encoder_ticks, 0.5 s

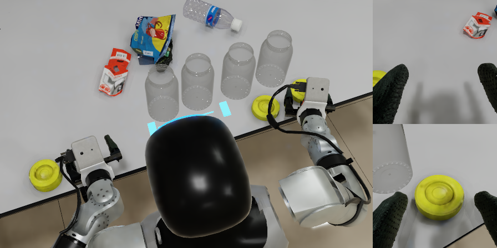R joints -1 -33 -1 15 44 10 -14, 339 -359 37, 86 -35 -38, -38 -93 0, 74. L joints 1 53 -22 -40 -59 23 56, 304 175 93, 92 11 -38, 12 -99 0, 73. Camera -213 107 967, 50 -15 -85, -28 -96 0
2040,1672,2038,2220,2547,2163,1893,74,2061,2649,1799,1592,1378,2313,2686,73

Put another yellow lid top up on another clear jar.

2043,1673,2039,2221,2543,2162,1892,74,2372,2747,1994,1690,1388,2089,2477,74
